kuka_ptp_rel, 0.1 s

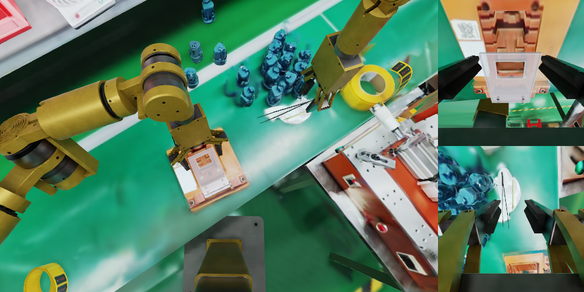R joints 11 77 123 50 -43 61 106, 494 -226 126, 0 0 -100, -95 -32 0, 39. L joints 16 97 -19 -58 -79 97 -103, 339 58 53, -23 -11 -97, 42 -91 0, 88. Camera 201 -3 766, 25 2 -97, 1 -100 -2

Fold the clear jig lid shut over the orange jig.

R: GRIP(40.2)
L: GRIP(90.9)
